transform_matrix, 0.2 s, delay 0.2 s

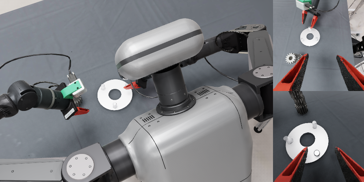R 392 -37 51, 39 66 -65, 86 -51 -1, 61. L 300 175 201, 2 -63 -78, -100 -2 -1, 61. Camera -226 235 1188, 43 -21 -88, -44 -90 0
right matrix: 0.334 0.859 0.389 0.392 0.552 -0.513 0.658 -0.037 0.764 -0.005 -0.645 0.051; gripper: 0.061
left matrix: 0.007 -1.000 0.025 0.300 -0.777 -0.021 -0.630 0.175 0.630 -0.015 -0.777 0.201; gripper: 0.061

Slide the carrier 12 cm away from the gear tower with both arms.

right matrix: 0.333 0.859 0.389 0.392 0.552 -0.512 0.658 -0.037 0.765 -0.004 -0.644 0.051; gripper: 0.062
left matrix: 0.005 -1.000 -0.003 0.335 -0.771 -0.002 -0.637 0.078 0.637 0.005 -0.771 0.077
